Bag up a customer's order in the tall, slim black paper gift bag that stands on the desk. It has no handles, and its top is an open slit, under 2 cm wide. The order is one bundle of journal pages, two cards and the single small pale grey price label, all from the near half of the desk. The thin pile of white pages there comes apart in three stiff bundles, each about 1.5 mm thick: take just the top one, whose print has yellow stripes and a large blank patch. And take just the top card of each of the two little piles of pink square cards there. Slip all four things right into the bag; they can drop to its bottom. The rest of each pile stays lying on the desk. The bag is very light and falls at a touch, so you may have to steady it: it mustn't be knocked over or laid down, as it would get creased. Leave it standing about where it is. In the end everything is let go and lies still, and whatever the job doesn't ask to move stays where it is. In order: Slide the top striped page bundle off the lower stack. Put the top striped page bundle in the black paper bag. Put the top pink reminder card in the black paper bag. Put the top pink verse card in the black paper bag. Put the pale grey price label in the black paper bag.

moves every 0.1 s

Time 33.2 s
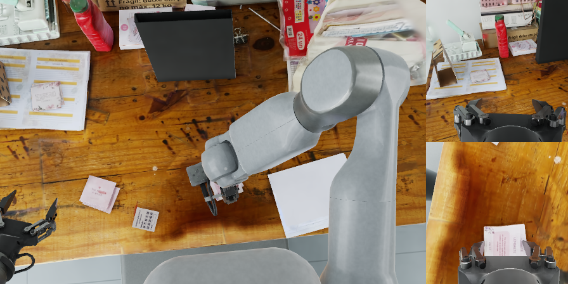C575 R504829311499600496464503593070e550673318 L403781299519557580597503475090e416739154

R501501497
R501501497
R501501497499500500488
R501501497499500500488
R501502496499500500491
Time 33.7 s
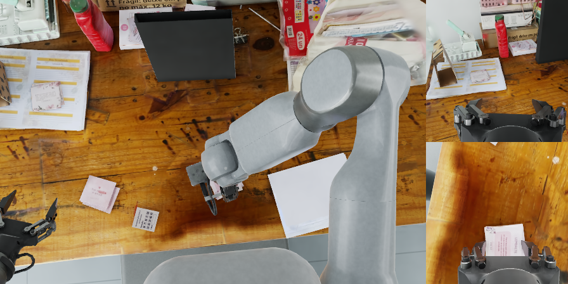C575 R504829311499600497463503593065e550673318 L403781299519557580597503475090e416739154

R502502495499500500494
R502502495499500500494
R502502495499500500494
R502502495499500499504
R502502495
R502502495
R502502495
R502502495
R502502495
R502502495
R502502495
R501490495499501501500
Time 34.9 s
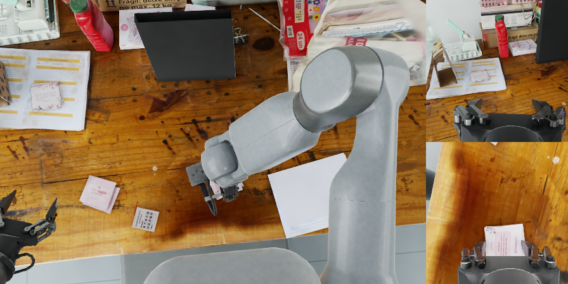C575 R504829311499600497463503593065e551672318 L403781299519557580597503475090e416739154

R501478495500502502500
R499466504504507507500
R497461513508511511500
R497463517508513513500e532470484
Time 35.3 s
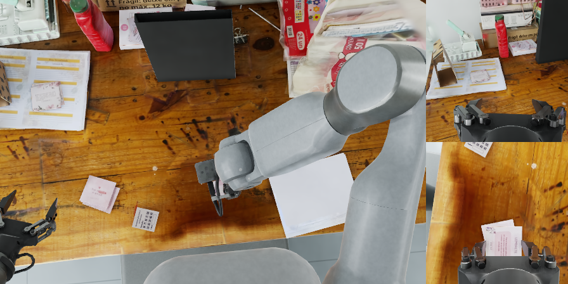C575 R503816313488599504474493596064e562665314 L403781299519557580597503475090e416739154

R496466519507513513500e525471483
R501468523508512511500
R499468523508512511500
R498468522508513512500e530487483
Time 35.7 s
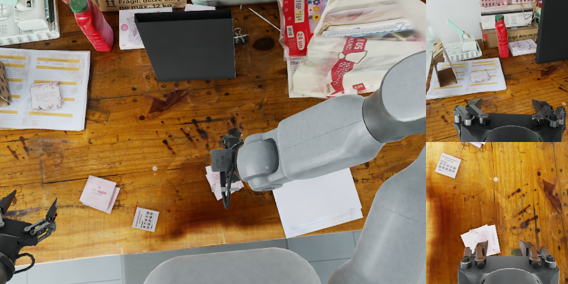C575 R502803323473594519494478597059e573657308 L403781299519557580597503475090e416739154

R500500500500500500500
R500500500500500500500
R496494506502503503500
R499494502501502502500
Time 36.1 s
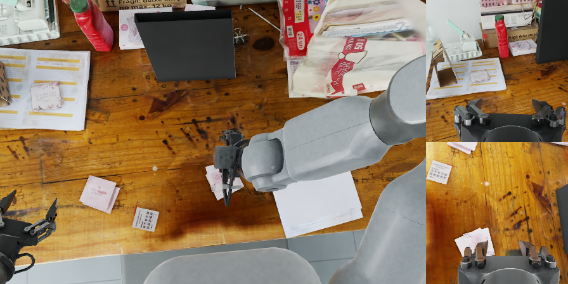C575 R502802324472594521497477597059e574656307 L403781299519557580597503475090e416739154

R498498500
R498499500
hold
R499503499498507500514
R499507499496515500500
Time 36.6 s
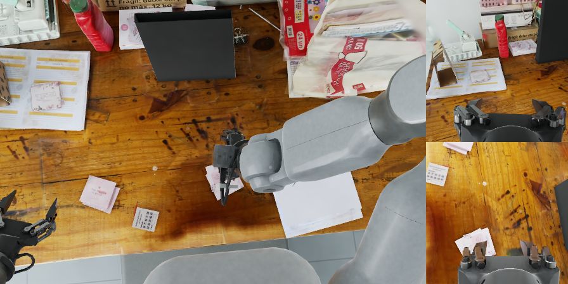C575 R502802324474594522505479598066e574657308 L403781299519557580597503475090e416739154

R498510498495517500500
R498511498494516500495e488509508
R498511499494516500500e486507508
R499510501496516499500
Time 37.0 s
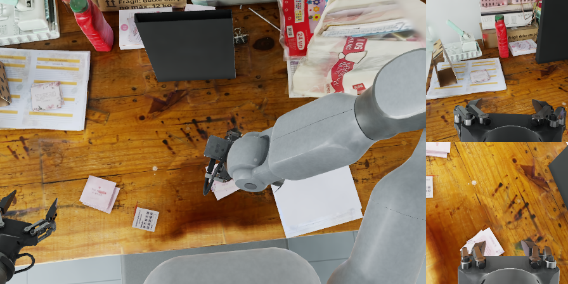C575 R503806324479596520527486595066e571660310 L403781299519557580597503475090e416739154

R498510500495516499505
R497511498495516500507
R498510500495517500509
R498510498494517500505
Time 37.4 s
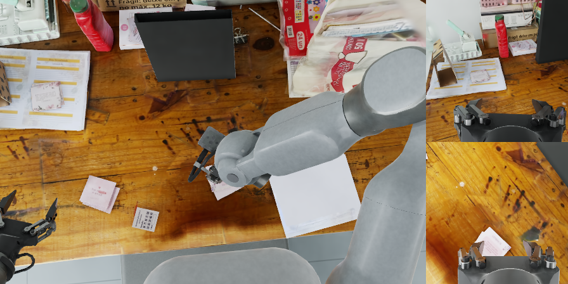C575 R504811323486598517552493585073e569666313 L403781299519557580597503475090e416739154

R497509501495517500506
R498510500496517500500e492510505
R498511500495517500505e492511505
R499512499495516499500
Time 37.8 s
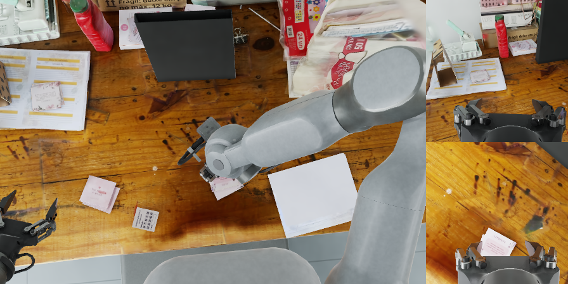C575 R504815322490599512572499569079e566670315 L403781299519557580597503475090e416739154

R498513501496517499500
R498514498495517500500
R498513498495517500500
R499513499495517500500e510526503
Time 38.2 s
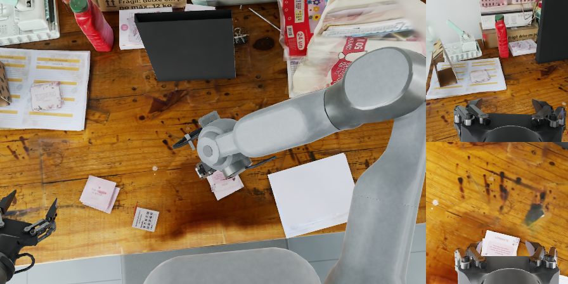C575 R504820321494600508587502549080e566677317 L403781299519557580597503475090e416739154

R498513500495517500500e514531502
R499513499494516500500
R499508499497510500500
R499506501499505500500e513522498
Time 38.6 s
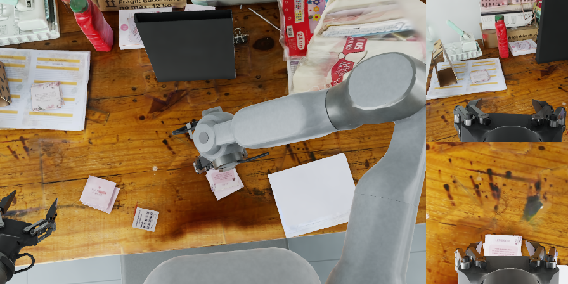C575 R504824321496600503594503533080e569685318 L403781299519557580597503475090e416739154

R499506499499503500500e517526497
R499508498498504501500
R499507499498503501500
R500506501499503500500e510517497
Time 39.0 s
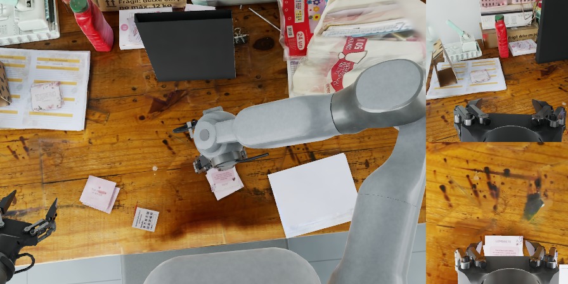C575 R504826321496600502596504529080e573692317 L403781299519557580597503475090e416739154

R500505500499503500500e511520496
R499506498499503501500
R500503499
hold
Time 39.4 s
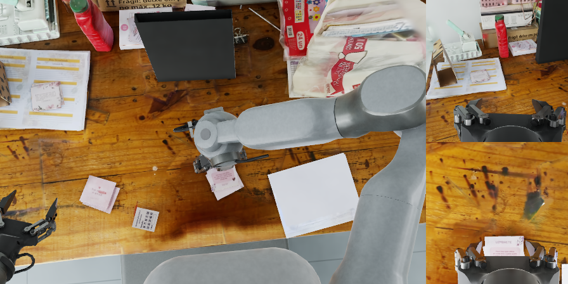C575 R504828320495600501596504526080e575697316 L403781299519557580597503475090e416739154

hold
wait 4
R500502500500500500505
R501504500500499500505
R502505500
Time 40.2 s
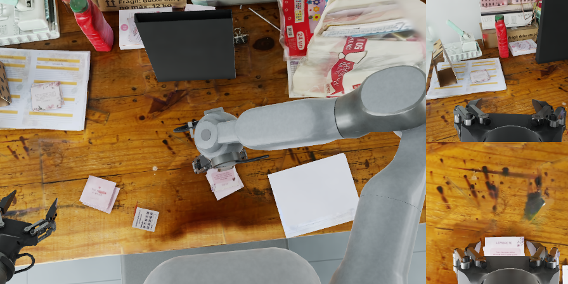C575 R504828320495600502596504527084e575698316 L403781299519557580597503475090e416739154

R502505500e504510498
R502505499e504511498
R500504499
R501502500
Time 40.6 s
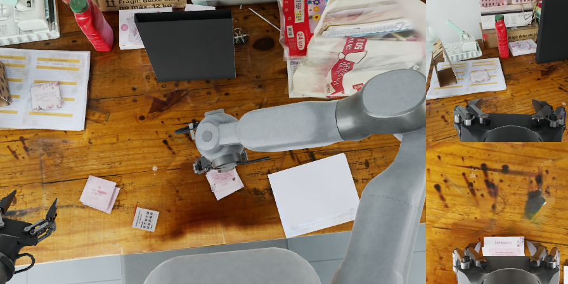C575 R504830320495600501596504527085e576700316 L403781299519557580597503475090e416739154

R500501501500500500489
R500500501500500500489
R500500501500500500492
hold
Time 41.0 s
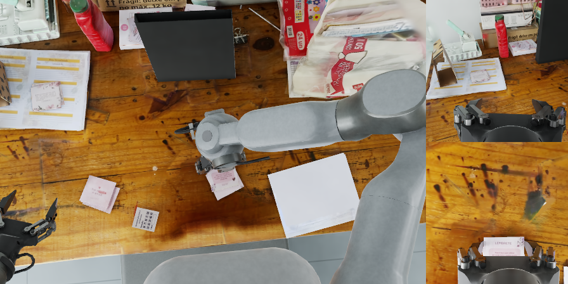C575 R504830320495600501596504527074e576700316 L403781299519557580597503475090e416739154

hold
hold
hold
R500500500500500500489
R500500500500500500489
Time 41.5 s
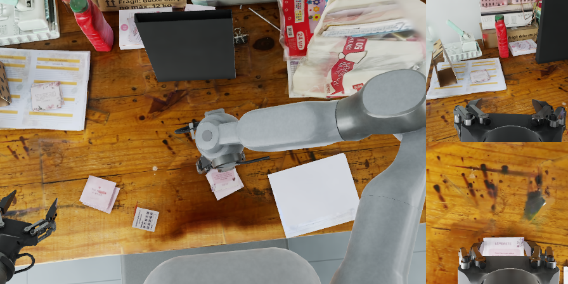C575 R504830320495600501596504527071e576700316 L403781299519557580597503475090e416739154

R500500500500500500492
R500500500500500500493
R500500500500500500493
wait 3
R500500500500500500504
hold
R500487500501500500490
R500475500502500500490
R498459510510501502504
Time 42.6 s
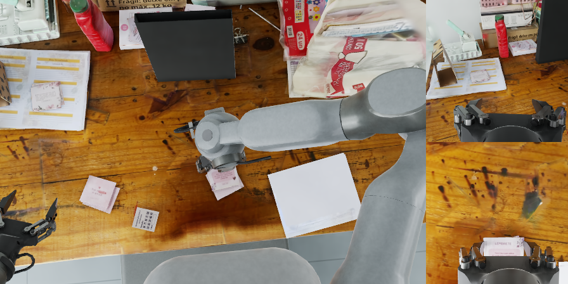C575 R504824321495600505596503527070e578696315 L403781299519557580597503475090e416739154

R498451518516502503500
R497448522517502504500
R497450526518502504500
R497450528518501503500
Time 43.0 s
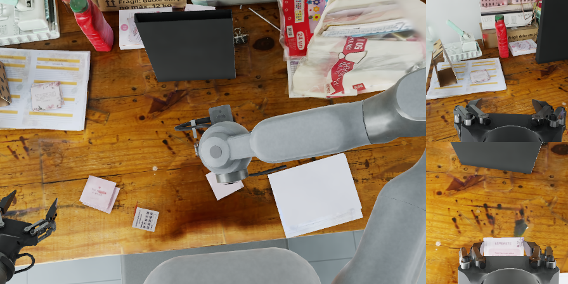C575 R503804331491595530597502524070e584686312 L403781299519557580597503475090e416739154

R497450526518501503500
R497450528519502504500
R497451527518502503500
R497451527518502503500e496468495
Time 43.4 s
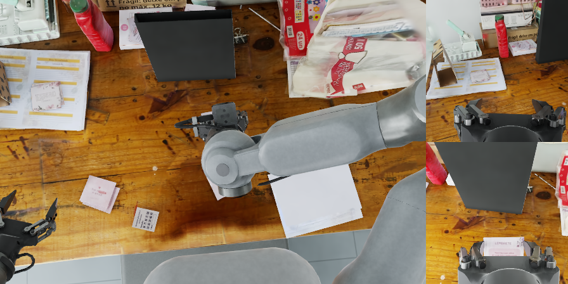C575 R502784344488583555598500521070e586678310 L403781299519557580597503475090e416739154

R496450528518501504500e493465494
R497451528518500502500
R498451529519502502500
R498452528518502503500
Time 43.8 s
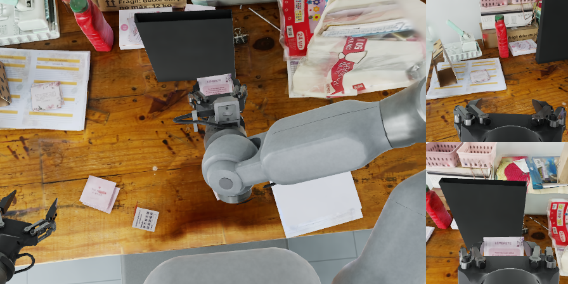C575 R501763356486564575598500518070e583666308 L403781299519557580597503475090e416739154

R497453527518501503500e485467493
R498455528518502503500e481467495
R497456529518501501500
R499465530518502502500
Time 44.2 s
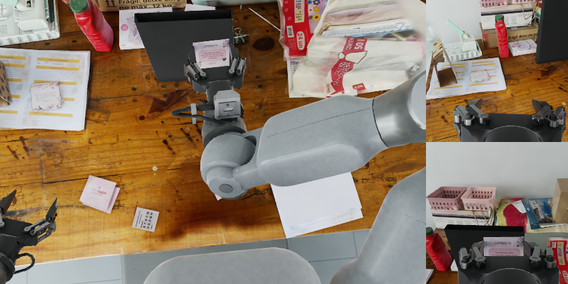C575 R499744369486541590599501516070e577657307 L403781299519557580597503475090e416739154

R499471532518502502500
R500486529515502501500
R500495525512502501500
R501501520508501500490e496522511
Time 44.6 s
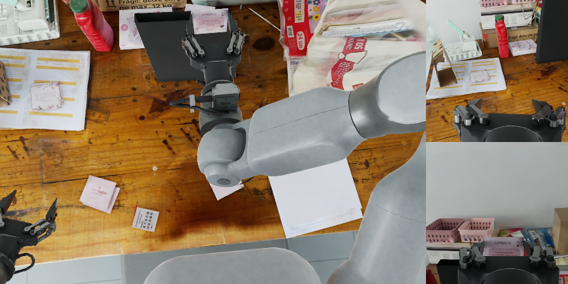C575 R498737380486521597599500514070e570658310 L403781299519557580597503475090e416739154

R501502511504501500504e509525508
R504505509503502502500
R501503511505501502500
R502503511505501501490e505523507
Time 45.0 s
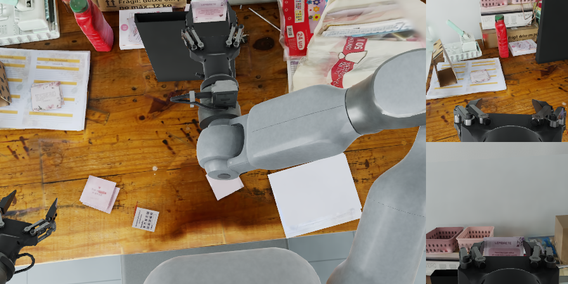C575 R498736385487513598599501513070e571665312 L403781299519557580597503475090e416739154

R501504508503501500490e511527506
R503506506501502501504
R502503506502501501500
R501501505503501501500e510522502
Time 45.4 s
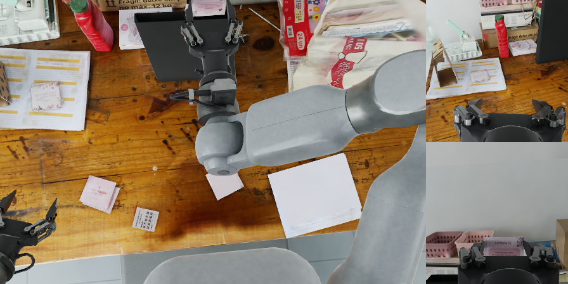C575 R498736388488509599599500512070e573672314 L403781299519557580597503475090e416739154

R502502505e514527502
R504506505501501501500
R502503504
R502503501e507514500
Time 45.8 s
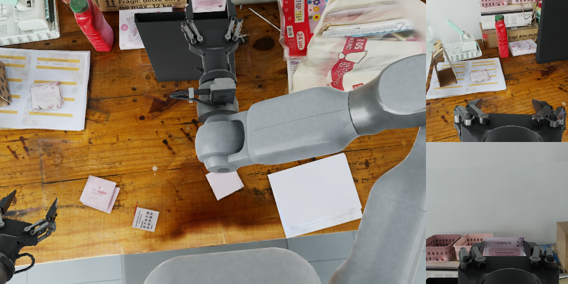C575 R499737389488506599599501512070e576678314 L403781299519557580597503475090e416739154

R501502500e507513500
R503502500
hold
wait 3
R500504501
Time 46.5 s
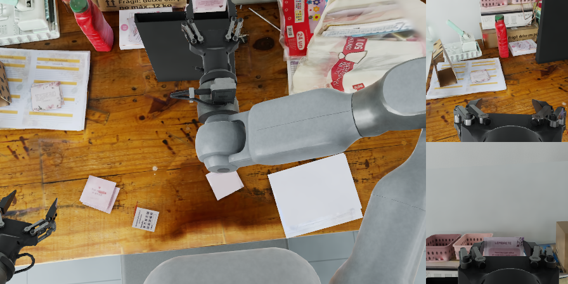C575 R499737390488507599599501512070e578682314 L403781299519557580597503475090e416739154

R500507502
R500514501e506525501
R500517499e508532500
R503518499
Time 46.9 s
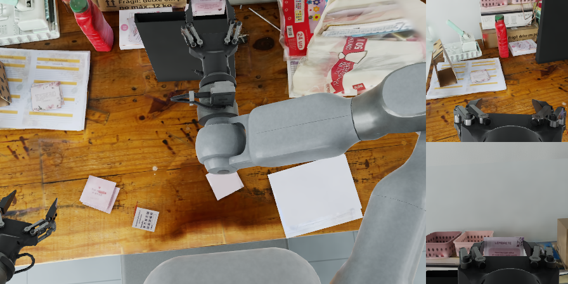C575 R499742390488506599599501512070e580689314 L403781299519557580597503475090e416739154

R502514499
R500510499e506523498
R500510499e508525497
R503511500
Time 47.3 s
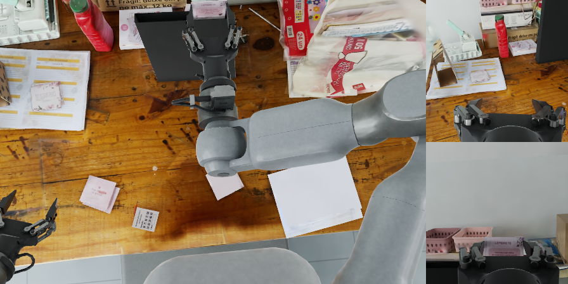C575 R499746389488506599599501512070e582696314 L403781299519557580597503475090e416739154

R501508500
R499504500
R499504500e503513498
R499505500e503514498
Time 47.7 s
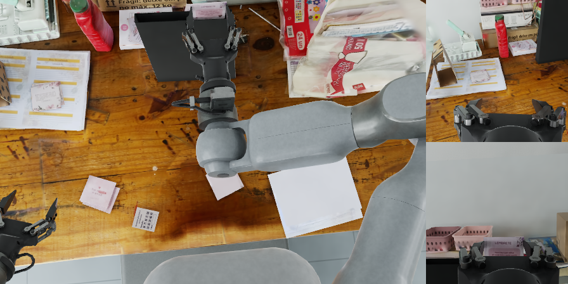C575 R498747389488506599599500512070e582699313 L403781299519557580597503475090e416739154

R501508500
R500504500
R500501500500500500514
R499500500500500500513
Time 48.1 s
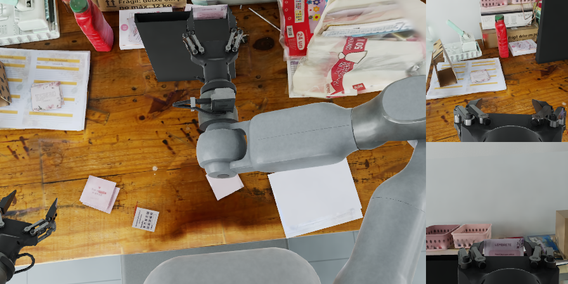C575 R499749389489507599599501511076e582701313 L403781299519557580597503475090e416739154

R499500500500500500510
hold
hold
hold
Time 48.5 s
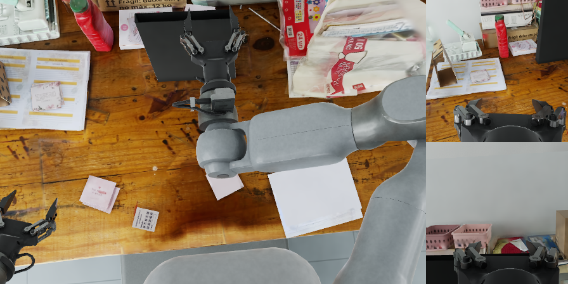C575 R499749389488507599599501511083e582701313 L403781299519557580597503475090e416739154

hold
hold
hold
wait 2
R508497490498498499500 L507514503492501502500
